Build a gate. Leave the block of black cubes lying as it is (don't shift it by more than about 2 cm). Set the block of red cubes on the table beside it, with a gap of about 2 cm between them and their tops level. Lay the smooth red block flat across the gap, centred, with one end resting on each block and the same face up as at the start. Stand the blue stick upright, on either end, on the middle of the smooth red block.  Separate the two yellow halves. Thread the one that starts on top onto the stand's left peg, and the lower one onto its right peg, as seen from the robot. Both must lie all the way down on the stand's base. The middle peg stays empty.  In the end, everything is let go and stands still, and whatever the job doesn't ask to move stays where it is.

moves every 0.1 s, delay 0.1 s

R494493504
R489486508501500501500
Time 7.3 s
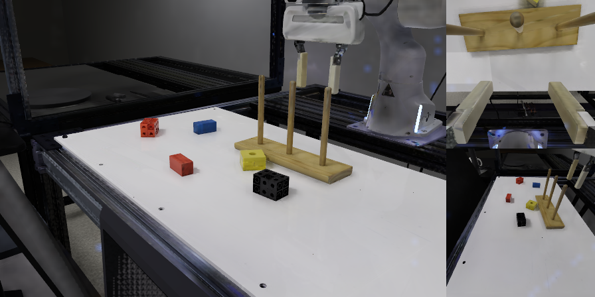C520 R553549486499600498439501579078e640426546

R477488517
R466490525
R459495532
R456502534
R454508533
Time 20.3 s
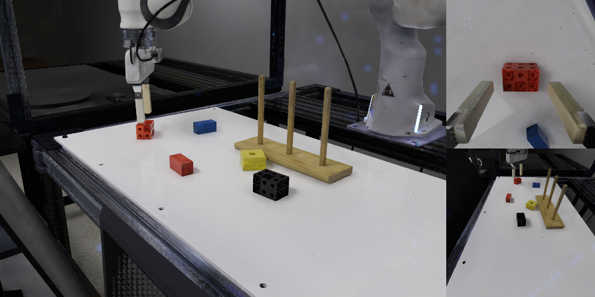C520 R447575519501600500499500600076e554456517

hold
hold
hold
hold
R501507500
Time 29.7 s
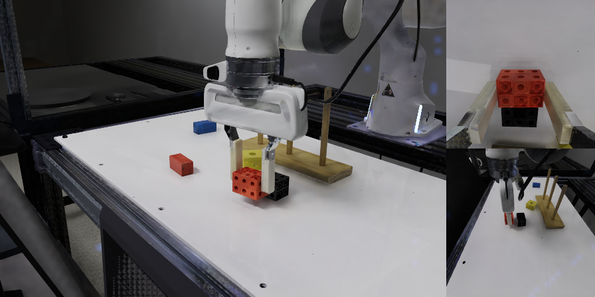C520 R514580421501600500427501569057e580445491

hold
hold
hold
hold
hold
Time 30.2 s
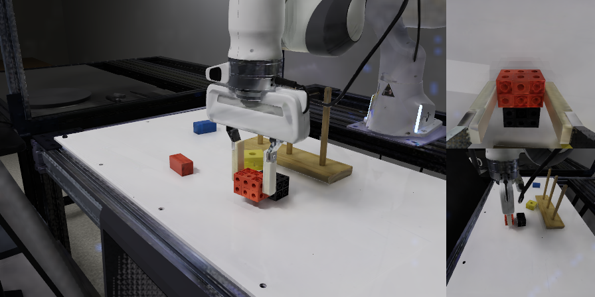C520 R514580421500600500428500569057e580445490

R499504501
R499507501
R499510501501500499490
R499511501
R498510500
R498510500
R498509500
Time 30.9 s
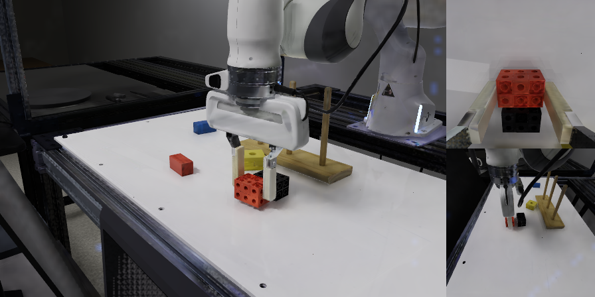C520 R514584421501600502428500569057e579447489

R498507500
R498505499
R497503499
R498503499
R498503500
R498503500
R498503500
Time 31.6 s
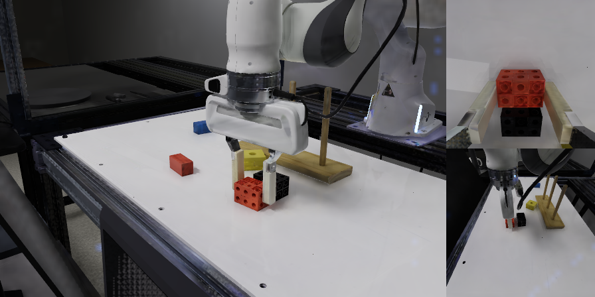C520 R514585421502600502428500569057e579448489

R499503500
R500503501
R500503501
R501503501
R501503501
R501503501
R501503501
R501501501501500500521
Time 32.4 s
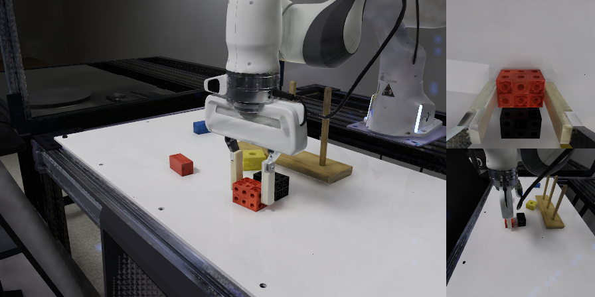C520 R514585421501600501428500569057e579448488

R501499501501500500521
R501491501500500500517
R500479500
R500463499
R500449499
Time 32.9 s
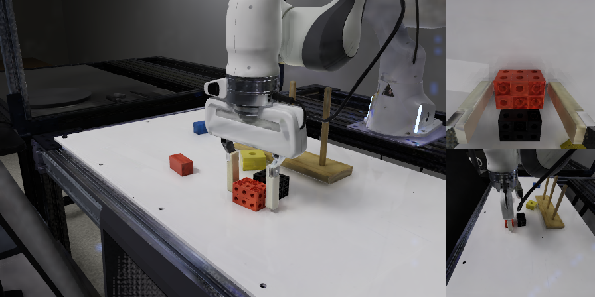C520 R513586421501600502428500569076e579448489

R498435505
R497426511
R489434522
R482447531
R481462534501498498500
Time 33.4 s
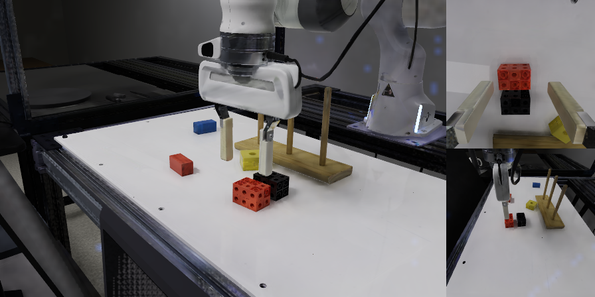C520 R509568422499600501429499570076e582442494

R479479537501500497500
R478490537501501497500
R477495536500503497500
R485495526500502498500
R484499524499503498500
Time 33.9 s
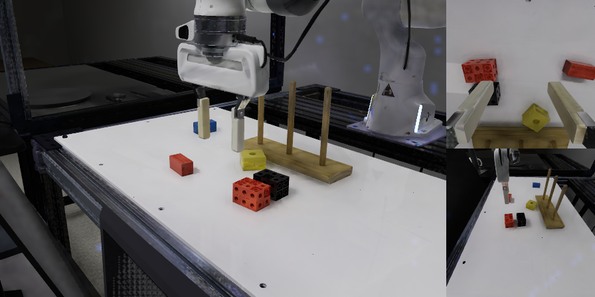C520 R498565436499600502431498573076e581440499

R483503523498504498500
R478506526498506498500
R481504519497504498500
R479505519497505498500
R478504517496505499500
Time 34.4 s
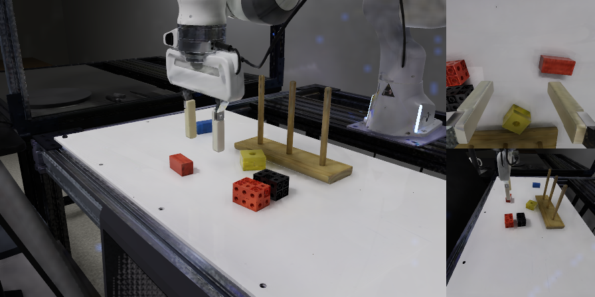C520 R490569448500600504437497578076e577441500

R477504517496506499500
R478503516496505499500
R482503512497504498500
R486503506497503498500
R489502501496502499500
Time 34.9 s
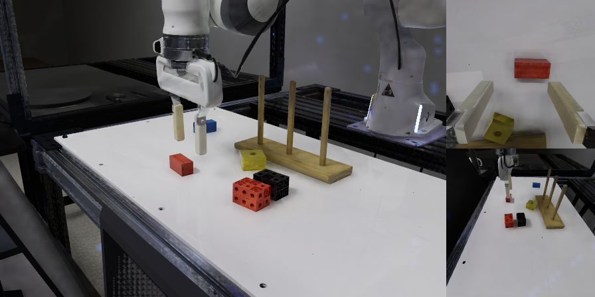C520 R482574457500600504444497583076e572445501

R492501499496501499500
R493499498496501499500
R494498498497501499500
R494497498497500499500
R494497498496500499500
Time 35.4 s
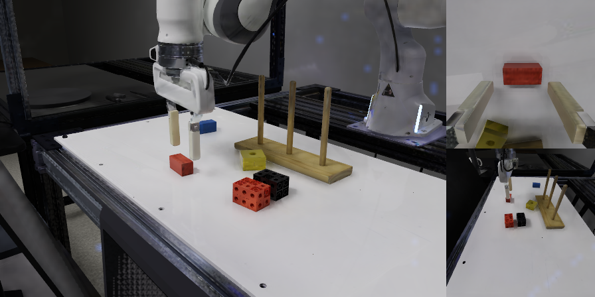C520 R479577459499600503446497584076e570447501

R494497498496501499500
R496495497496500498500
R497493496497500498500
R498491494497499498500
R499490493497499498500
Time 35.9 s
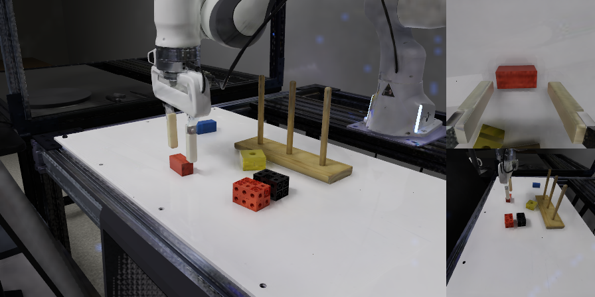C520 R478579461499600503447497585076e568448501

R500490493497499498500
R501490494497499498500
R502491495497499498500
R503493497
R503495499
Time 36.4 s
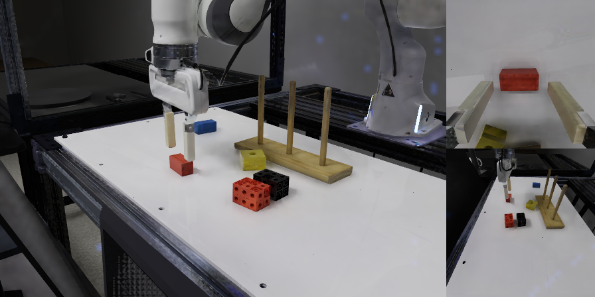C520 R477578459500600500446500584076e568448501

R503496501
R503497501
R503497501
R503498500
R503499500
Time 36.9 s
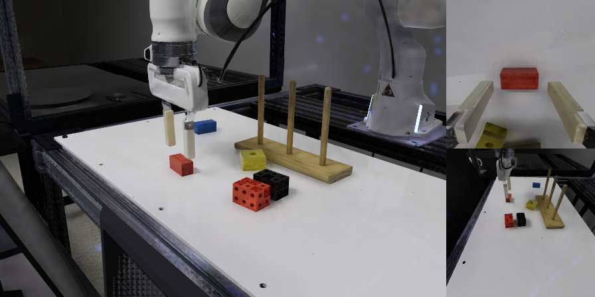C520 R477577459501600500446500584076e568448501

R503500500
R503501500
R503501501
R502501501
hold
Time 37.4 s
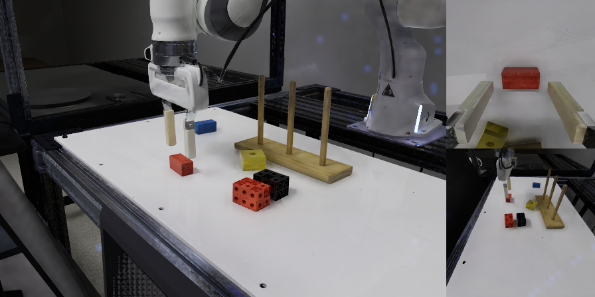C520 R478577459501600500446501584076e568447501

hold
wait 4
R499508499
R499514499
R498518499
R497520498
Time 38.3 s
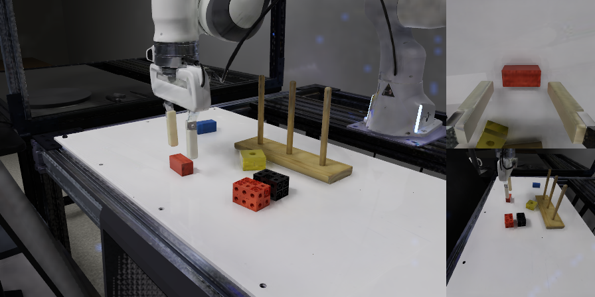C520 R479577459501600500446501584076e569447501

R495519498
R494518498
R494517498
R494516497
R494517497
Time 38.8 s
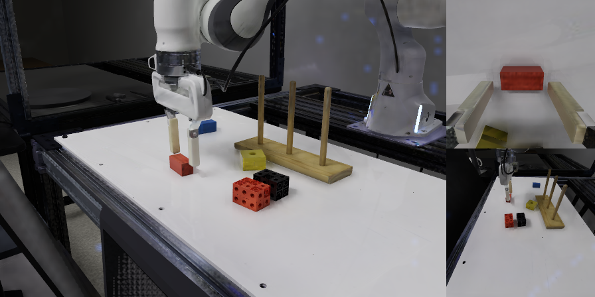C520 R479582459501600500446501584076e567449501

R494516497
R493514497
R493511498
R493508497
R493507497
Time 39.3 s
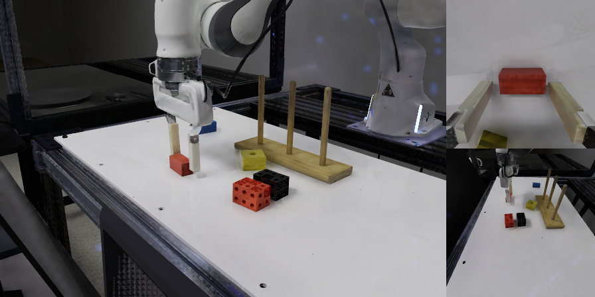C520 R479584459501600500446501584076e566450500

R493507497
R493507497
R493506497
R494505497
R495503498
R496501498
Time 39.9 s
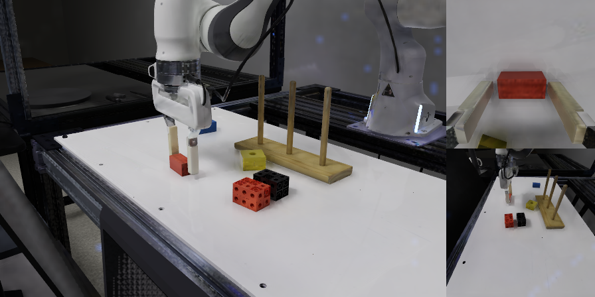C520 R478586459501600500446500584076e566451500

R498500499
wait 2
R501499501
R502499501
R502499501
R502499501
R502499501
R502499501
R502499501
R502499501500500500460
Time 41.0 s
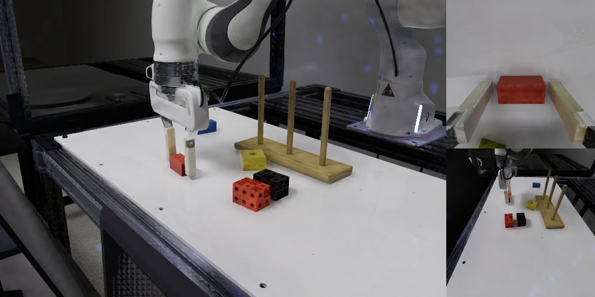C520 R477586458500600500446500584076e565452499

R502499501500500500460
R502499501500500500460
R502499501500500500460
R502499501500500500460
R502499501500500500460
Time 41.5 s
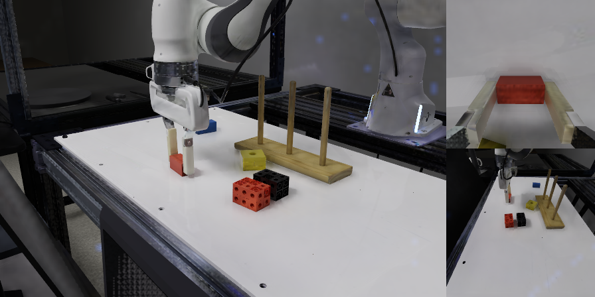C520 R477586458500600500446500584059e565451500

R502487501
R502474500
R506467497500491500490
R510465495501483500490
R516469492501477500490
R520476491502475500490
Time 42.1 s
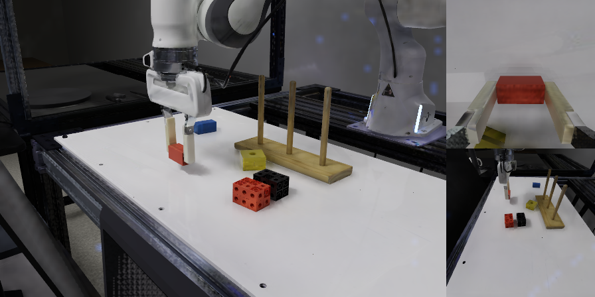C520 R478577456501600498436502577059e568448501

R522482491502473501490
R522486491503473501490
R523489491503473501490
R522490491503473501490
R522491491502472501490
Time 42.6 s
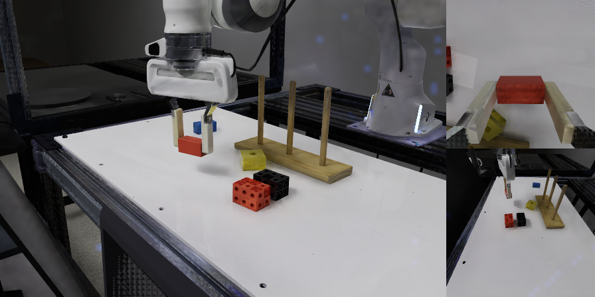C520 R487572449501600498414502551059e573443502

R522491491502472502490
R522492491502472502490
R521493491502473502490
R521494490502473502490
R520495489502473503490
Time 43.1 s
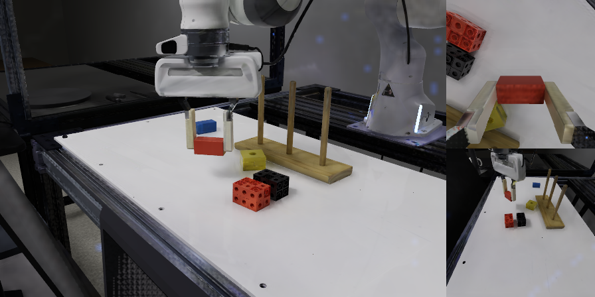C520 R495570444503600498402503521059e575441503

R520495489502472503490
R519496489502472503490
R519496489502472503490
R518496489501473503490
R518496489501473503490
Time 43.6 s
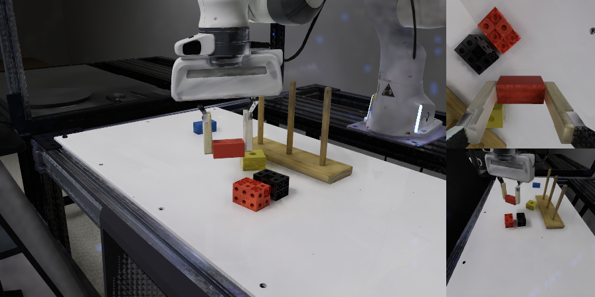C520 R505569437503600499402503482059e578439503

R518496488501473504490
R517496488501473504490
R517497487501472504490
R516498488501474504490
R513499490500477504490
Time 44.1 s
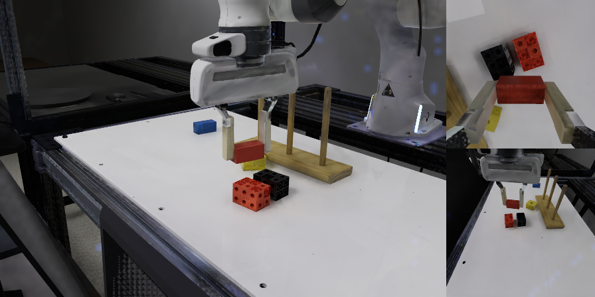C520 R514568430503600500414503449059e580438503

R510499493500481503490
R504499497501487503490
R501501499501490504490
R500503500501492504490
R501504499501492503490
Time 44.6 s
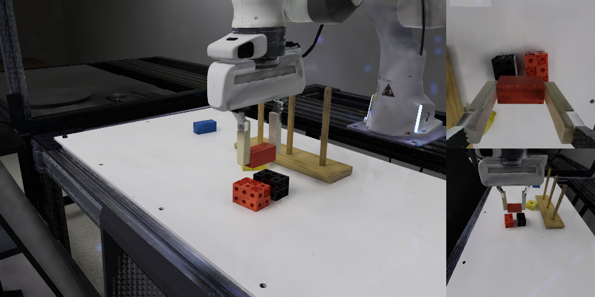C520 R517569427503600500424502435059e581438502

R502505498500492503490
R501506497500492503490
R500506497500493504490
R498506498500495503490
R496505499500497503490
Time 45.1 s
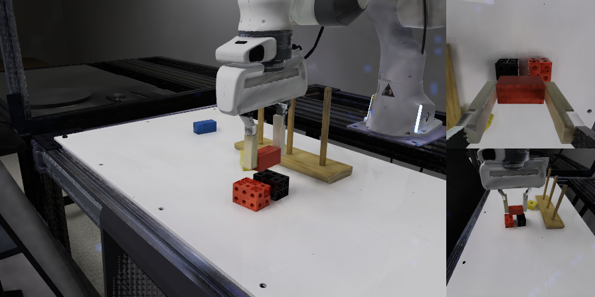C520 R520570426503600500430502429059e581438502

R495504500501498503490
R494503500500499503490
R494503500500499503490
R494503500500499503490
R495503500
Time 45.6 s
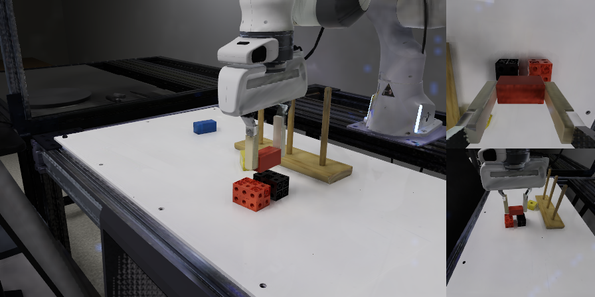C520 R520570426502600500431501427059e581438502

R497503499
R499503498
R500502498
hold
hold
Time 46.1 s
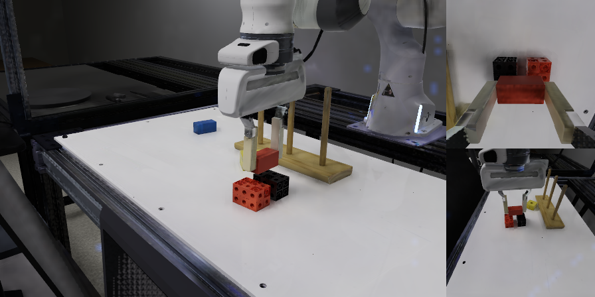C520 R519571426500600500432500427059e581438502

hold
hold
hold
R499504500
R499508499
R499511499
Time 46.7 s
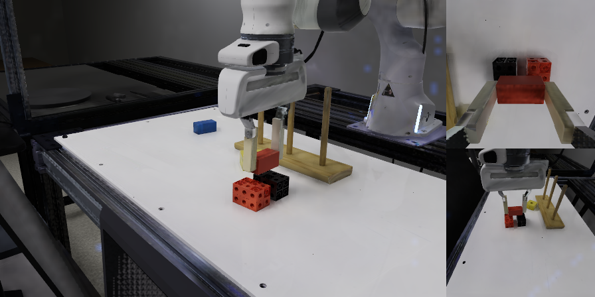C520 R519571426500600500431500428059e580438502

R499512499
R499511499
R499510500
R498510500
R498508500
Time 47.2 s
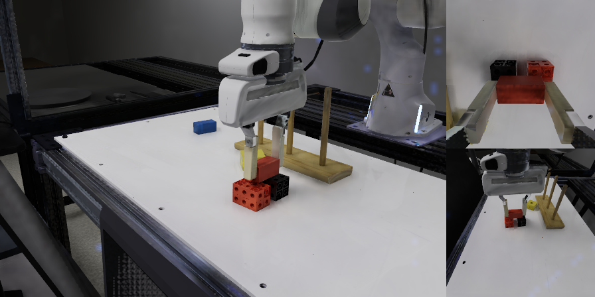C520 R519575426501600499431500428059e579440501

R498505500
R498503500
R497501500
R497501500
R497501500
R497501500
R498501500
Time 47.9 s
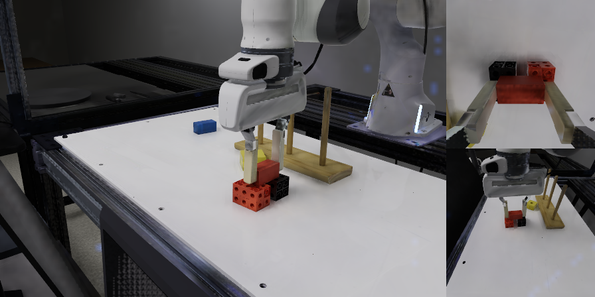C520 R519577426501600499431500428059e578440500

hold
hold
hold
hold
hold
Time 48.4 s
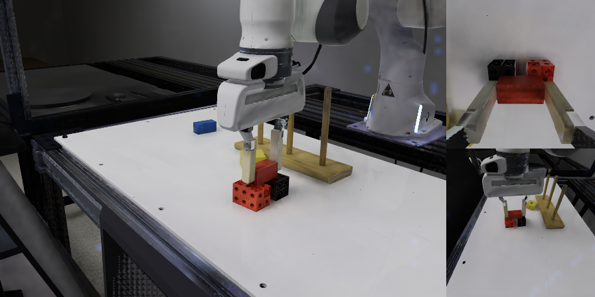C520 R519577426500600500431500428059e578440500

hold
hold
hold
R501500500500500500518
R501498500500500500518
R501487500500500500514
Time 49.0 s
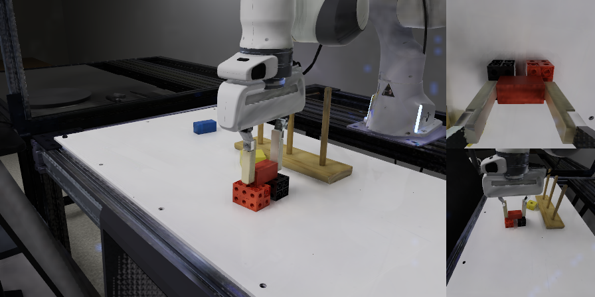C520 R519577426500600500431500428068e578440500

R500475500
R500459502498494498500
R502446506497488495500
R505439514495482492500
R506436521494479490500
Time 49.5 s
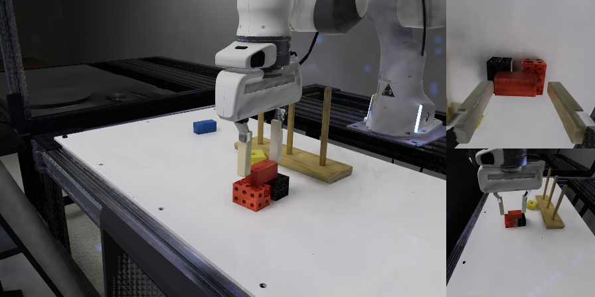C520 R517568425502600498438500422076e580438503

R506447534493478489500
R507459543494478489500
R508478549494478488500
R510493551494478488500
R513499538495484491500
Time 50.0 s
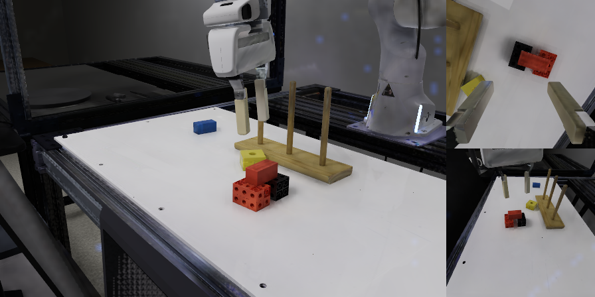C520 R515556439516599495462501408076e583433511

R515505535495484491500
R516509535495483490500
R516505526496486491500
R512510529496485490500
R510514531496483489500
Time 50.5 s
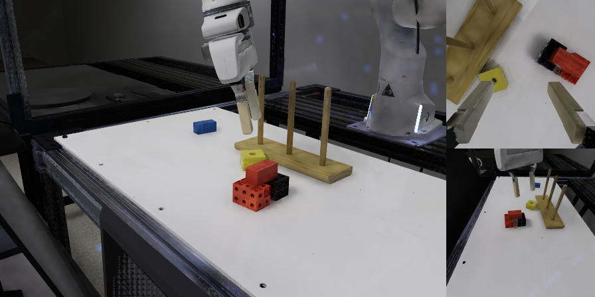C520 R516560451525597497480502402076e581434514

R510511524496487491500
R507513524496487491500
R505513523497487491500
R505512523498486491500
R502508517498489493500
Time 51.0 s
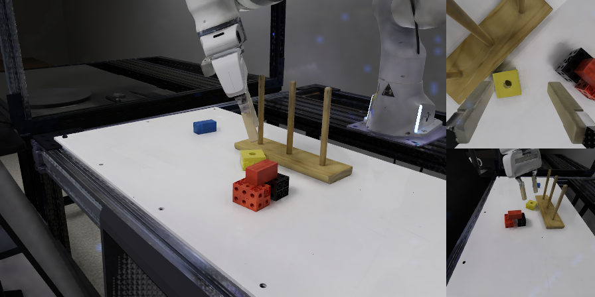C520 R517567460534594500495501400076e577436515

R501507513498490495500
R501506510499492495500
R502505509499492496500
R502504508499493496500
R501503507499494496500
